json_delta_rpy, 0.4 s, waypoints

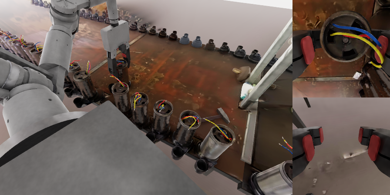R 485 -426 -224, 75 -4 -66, -3 -100 2, 106. L 534 718 136, -2 0 -100, -98 -19 2, 91. Base. Head 46 48. Camera 120 44 712, 46 48 -74, 72 -69 0

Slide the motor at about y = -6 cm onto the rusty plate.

{"right": {"position": {"x": 0.2, "y": 0.0, "z": 0.1}}, "left": {"position": {"x": 9.0, "y": 3.9, "z": 0.7}, "rotation": {"roll": 0.2, "pitch": 0.0, "yaw": 0.0}, "grip": 0.84}}
